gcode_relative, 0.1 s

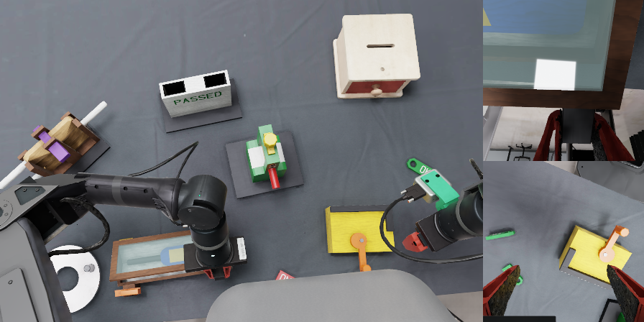R 208 -271 187, -8 0 -100, -32 95 3, 98. L 179 110 99, -48 -1 -88, 3 -100 0, 20. Camera 211 64 921, 22 -3 -98, -12 -99 0

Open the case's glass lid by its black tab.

T2 G91 G1 X3.4 Y0.1 Z4.4 A0.0 B0.0 C0.0 S14.1
